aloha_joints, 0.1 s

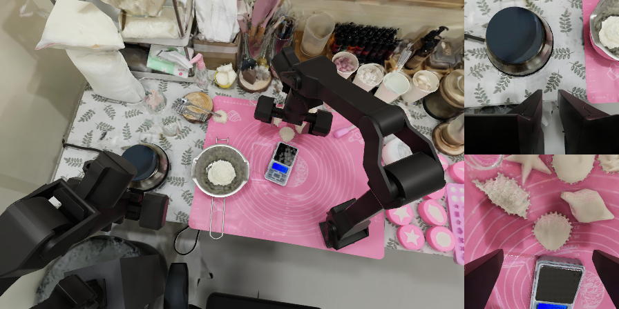R joints 8 98 66 -59 0 38, 292 -266 55, -1 1 -100, -50 -87 0, 80. L joints -52 69 66 -68 -10 -25, 176 129 177, 34 -15 -93, -42 -91 0, 14. Camera 29 -50 742, 31 -7 -95, -24 -97 -1
[-0.910, 1.203, 1.152, -1.184, -0.171, -0.444, 0.16, 0.141, 1.712, 1.159, -1.022, -0.008, 0.665, 0.93]

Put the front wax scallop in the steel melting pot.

[-0.910, 1.203, 1.152, -1.184, -0.171, -0.444, 0.16, 0.117, 1.719, 1.159, -1.015, -0.008, 0.675, 0.93]
